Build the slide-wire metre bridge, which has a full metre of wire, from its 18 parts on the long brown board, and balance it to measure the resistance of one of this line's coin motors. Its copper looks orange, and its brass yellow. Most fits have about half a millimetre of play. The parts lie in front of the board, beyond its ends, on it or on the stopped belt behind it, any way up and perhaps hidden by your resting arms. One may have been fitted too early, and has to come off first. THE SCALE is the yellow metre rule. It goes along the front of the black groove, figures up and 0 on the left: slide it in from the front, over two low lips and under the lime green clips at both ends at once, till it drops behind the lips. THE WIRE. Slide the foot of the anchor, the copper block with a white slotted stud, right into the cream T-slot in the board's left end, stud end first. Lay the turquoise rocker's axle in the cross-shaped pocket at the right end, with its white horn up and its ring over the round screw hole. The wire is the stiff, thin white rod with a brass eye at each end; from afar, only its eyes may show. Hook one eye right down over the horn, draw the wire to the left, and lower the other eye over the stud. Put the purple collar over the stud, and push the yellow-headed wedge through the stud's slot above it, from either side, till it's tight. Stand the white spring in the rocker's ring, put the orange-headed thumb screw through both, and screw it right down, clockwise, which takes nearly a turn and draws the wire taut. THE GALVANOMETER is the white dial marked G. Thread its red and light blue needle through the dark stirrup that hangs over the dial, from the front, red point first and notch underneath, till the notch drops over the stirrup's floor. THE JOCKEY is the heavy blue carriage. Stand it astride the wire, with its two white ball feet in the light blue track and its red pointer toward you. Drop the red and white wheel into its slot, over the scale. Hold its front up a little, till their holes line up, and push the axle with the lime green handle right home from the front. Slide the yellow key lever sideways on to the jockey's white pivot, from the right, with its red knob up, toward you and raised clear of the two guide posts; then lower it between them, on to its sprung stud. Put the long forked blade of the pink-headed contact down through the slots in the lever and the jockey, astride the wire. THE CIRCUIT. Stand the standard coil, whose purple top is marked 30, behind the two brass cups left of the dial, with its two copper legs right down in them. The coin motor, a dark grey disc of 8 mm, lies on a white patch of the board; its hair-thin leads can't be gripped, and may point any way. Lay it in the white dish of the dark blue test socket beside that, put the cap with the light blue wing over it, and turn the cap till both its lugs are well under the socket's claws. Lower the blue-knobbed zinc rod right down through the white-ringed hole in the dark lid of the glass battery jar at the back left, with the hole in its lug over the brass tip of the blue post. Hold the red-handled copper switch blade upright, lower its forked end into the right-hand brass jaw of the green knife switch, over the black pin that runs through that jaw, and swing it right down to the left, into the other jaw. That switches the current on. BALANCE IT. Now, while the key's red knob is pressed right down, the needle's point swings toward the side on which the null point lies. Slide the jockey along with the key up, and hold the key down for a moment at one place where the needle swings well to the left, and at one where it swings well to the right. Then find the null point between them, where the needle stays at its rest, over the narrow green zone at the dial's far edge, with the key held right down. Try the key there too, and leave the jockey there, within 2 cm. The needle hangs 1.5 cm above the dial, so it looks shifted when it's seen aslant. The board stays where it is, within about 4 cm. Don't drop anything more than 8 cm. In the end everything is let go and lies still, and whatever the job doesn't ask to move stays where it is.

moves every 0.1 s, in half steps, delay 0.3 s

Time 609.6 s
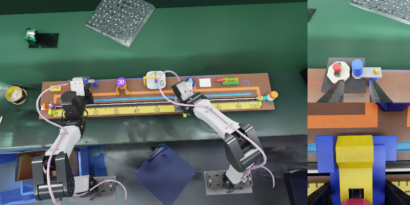C575 R539762322499596529600500503050 L422740338498548587600499503025

R496500500
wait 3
R500500500500500500521
R504502498499500498521
R504500498499500498519
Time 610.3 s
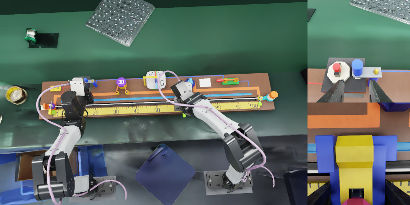C575 R538762322499596529600500503050 L422740338498548587600499503025

R511502495
R518492490
R520482487498502494500
R526456484
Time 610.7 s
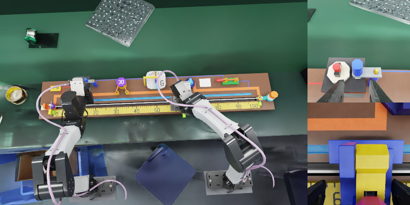C575 R536761322497595530600502504069 L422740338498548587600499503025

R529434481497502497500
R530402483
R530386483
R547410473496502495500
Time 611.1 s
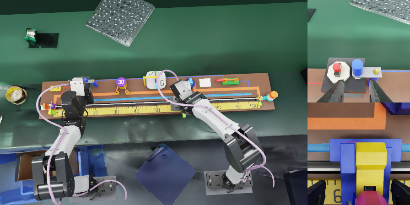C575 R536759322497596529600502504069 L422740338498548587600499503025

R566440461492504492500
R573480453490504491500
R569500459489504490500
R558516464492504491500
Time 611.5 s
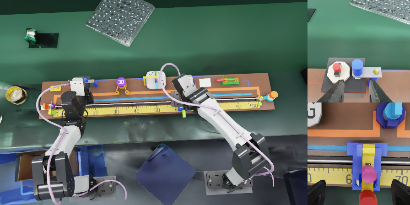C575 R535742322493594532600505506069 L422740338498548587600499503025

R550518470492502492500
R547516473495504493500
R546508480498504494500
R543506484498504496500
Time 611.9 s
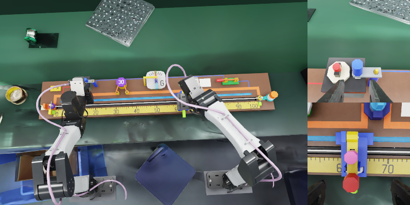C575 R541740318495595530600503506069 L422740338498548587600499503025

R538504486498504496500
R532506488498504496500
R528506488498504496500
R528506488498506494500
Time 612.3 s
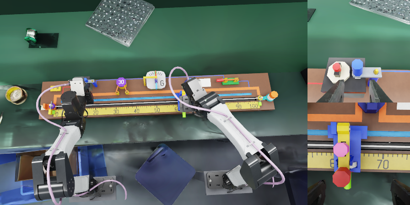C575 R544741316495595529600503506069 L422740338498548587600499503025

R528506488498506494500
R528506488498506494500
R526504489498506494500
R519502494
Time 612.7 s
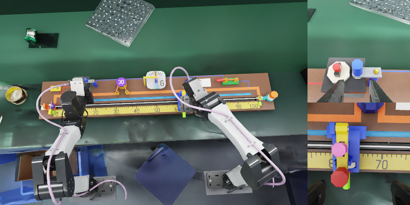C575 R545741316495595530600503507069 L422740338498548587600499503025

R511502495
R507504497
R506502498
hold
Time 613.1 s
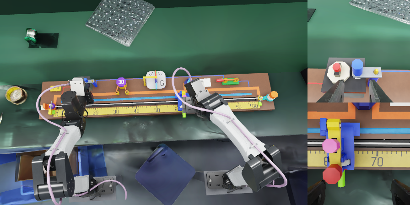C575 R547741315497596529600502505069 L422740338498548587600499503025

hold
hold
hold
R498514501
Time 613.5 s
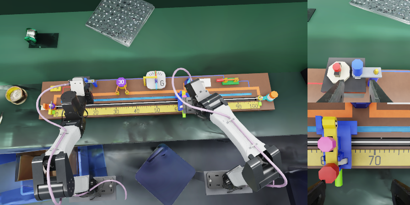C575 R548741315498596529600500504069 L422740338498548587600499503025

R499524503
R499530503
R496528506
R493524509
R493524509
R493524509
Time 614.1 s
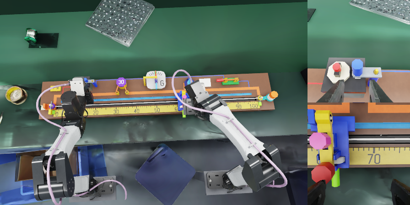C575 R549744314499596527600500504069 L422740338498548587600499503025

R493526509
R493528509
R493524509
R493520509
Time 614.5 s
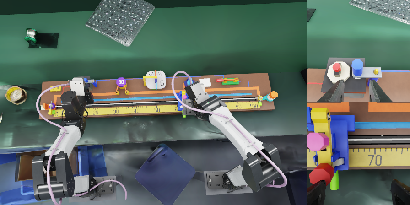C575 R549747314499596528600500504069 L422740338498548587600499503025

R493518509
R493518509
R494518507
R496518506
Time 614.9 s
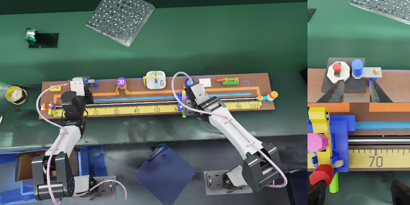C575 R548748314498596529600501504069 L422740338498548587600499503025

R497518503
R498514501
R500510500
R500510500
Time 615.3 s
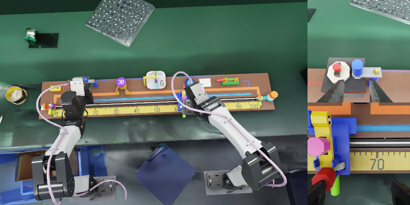C575 R548748315498595530600501504069 L422740338498548587600499503025

R500510500
R500508500
R502508499
R502508499
R502508499
R502508499
R502508499
R502508499
R506474493497500499491 L501474493499500498535
R508440488497500499491 L503448488497500499535
R523416477499500498494 L510438472492500497519
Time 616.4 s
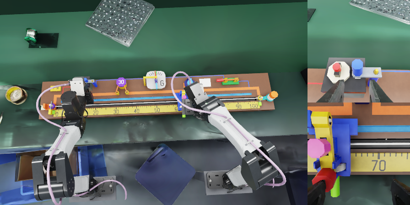C575 R547749315497595530600502504069 L422740338498548587600499503025

R536400467504500500500 L515434463489502496500
R543400458507500501500 L514454457482502495500
R554404448510498502500 L517480445475502493500
R558416442512496502500 L522492436470502491500
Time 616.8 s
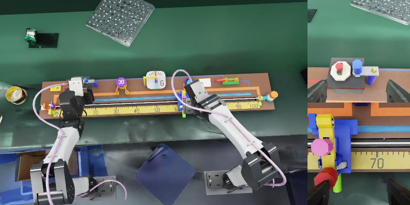C575 R548745315498596528600501504061 L422734335498550587600499503059

R563430438509496501500 L523492431470502491500
R565438433508494499500 L525484431473500492500
R564442431508494499500 L522482430473500494500
R565444428508492499500 L523484427473500494500
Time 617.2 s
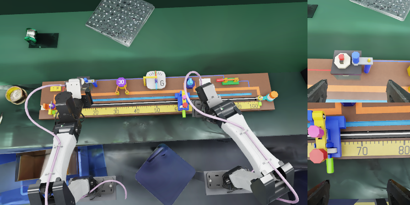C575 R556733309497594533600502502061 L424729328499557582600497503059

R545456443506492499500 L516490445479498496500
R543456444506492499500 L513490440477498497500
R544458440506492499500 L516486432475498498500
R548456436506494499500 L517480427475498498500
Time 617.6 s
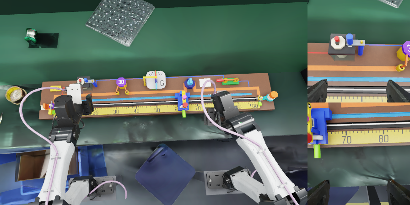C575 R566726301498593537600502502061 L427725319502565576600495502059

R543460442507492501500 L519472418475498498500
R534474453505492502500 L518474410471496499500
R523488462503490501500 L515482413471496499500
R510492472501490502500 L515484409468496503500
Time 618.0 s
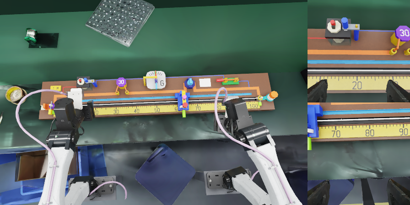C575 R574721294499591541600500501061 L430723311503572569600494502059

R498488479503490503500 L513484403467494503500
R495486483504492505500 L512484408468494503500
R495484485504494505500 L509484409471494504500
R494482485504494505500 L505488415474494505500
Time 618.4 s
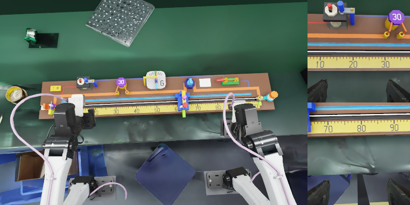C575 R579721291500591541600499502061 L434718300504579561600494502059

R494482487504494505500 L502492423474494505500
R495484489504496505500 L500492435478494505500
R497488493 L498494444482492503500
R499492498 L496496456486494504500
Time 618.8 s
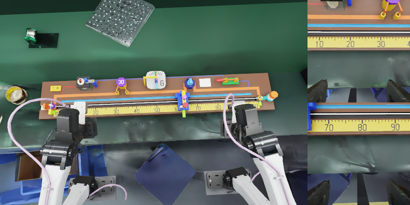C575 R578721290499591541600499504061 L437715290504585552600495502059

R498494501 L496502465491494504500
R499494503 L495506474493494503500
R500494504 L498512479493496503500
R500496504 L496518480493496503500
